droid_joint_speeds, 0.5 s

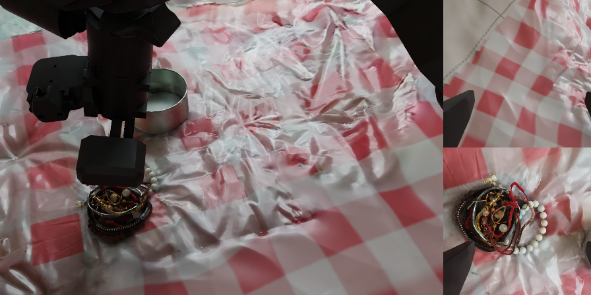R joints 27 129 118 -65 -1 -26, 440 -86 99, 21 12 -97, 79 -60 10, 86. L joints -1 70 75 -44 -1 -1, 353 309 293, 78 1 -63, 1 -100 0, 86. Camera 125 16 465, 48 -41 -78, -64 -76 0

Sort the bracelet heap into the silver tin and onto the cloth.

[0.09, 0.16, 0.09, -0.04, 0.01, -0.07, 0.00, 0.00, 0.00, 0.00, 0.00, 0.00, 0.00, 0.00]
